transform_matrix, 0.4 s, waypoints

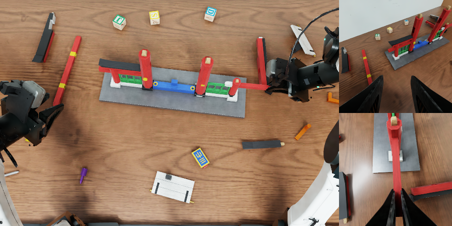R 387 -249 97, 8 63 -77, 99 -11 1, 10. L 288 293 218, 70 -51 -50, -59 -81 0, 44. Camera 31 37 885, 33 -1 -94, 1 -100 1
right matrix: 0.079 0.994 0.079 0.387 0.770 -0.112 0.628 -0.249 0.633 0.011 -0.774 0.097; gripper: 0.010
left matrix: 0.400 -0.589 0.702 0.288 -0.295 -0.808 -0.510 0.293 0.868 -0.003 -0.497 0.218; gripper: 0.044

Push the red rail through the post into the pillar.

right matrix: 0.087 0.993 0.073 0.390 0.763 -0.114 0.637 -0.241 0.641 0.000 -0.768 0.097; gripper: 0.008
left matrix: 0.398 -0.596 0.698 0.287 -0.301 -0.803 -0.514 0.292 0.867 -0.005 -0.499 0.218
